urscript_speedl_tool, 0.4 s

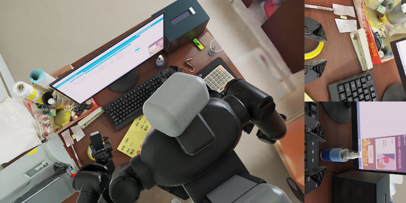R 75 1161 379, -49 44 75, 84 1 55, 55. L -271 1148 1, -33 84 43, 91 17 37, 39. Camera 1232, 0 98 17, 100 0 0

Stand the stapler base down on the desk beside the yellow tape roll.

speedl(in_tool([0.000, 0.000, 0.000, 0.00, 0.00, 0.00]), a=5) # right
rq_move(101) # right
speedl(in_tool([0.075, -0.005, 0.042, -0.01, -0.03, 0.67]), a=5) # left
rq_move(144) # left
